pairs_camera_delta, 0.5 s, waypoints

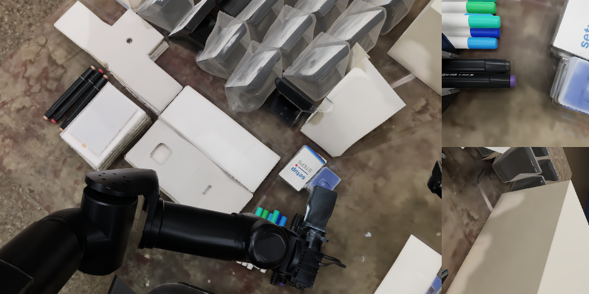R 436 29 902, 8 -69 72, 100 9 -2, 107. L 146 213 1055, 1 13 99, 93 37 -6, 33. Camera 1093, 0 -17 -99

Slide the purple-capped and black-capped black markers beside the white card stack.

L: position x=-1 y=-6 z=-47 rotation rx=+0.0 ry=-0.2 rz=+0.4 grip=-33
